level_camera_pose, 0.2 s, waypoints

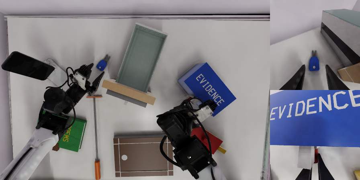R 195 566 -101, 35 77 53, 65 21 -73, 14. L -164 556 31, 54 43 72, 80 1 -60, 50. Camera 599, -2 100 -8, 100 2 0
R549641225535577553565521427014 L459639258554543572580501440050

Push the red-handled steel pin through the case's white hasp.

R549641225536577553564521426040
